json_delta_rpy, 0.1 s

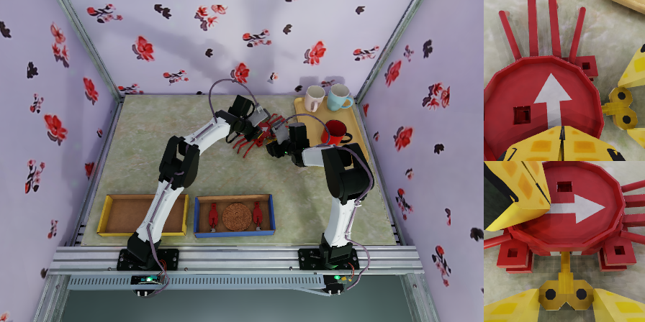R 457 -142 33, 63 46 -62, 58 -81 0, 37. L 500 -84 55, 31 -61 -73, -86 -50 5, 0. Camera -174 2 949, 51 -1 -86, -1 -100 1

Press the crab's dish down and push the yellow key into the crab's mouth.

{"right": {"grip": 0.28}}
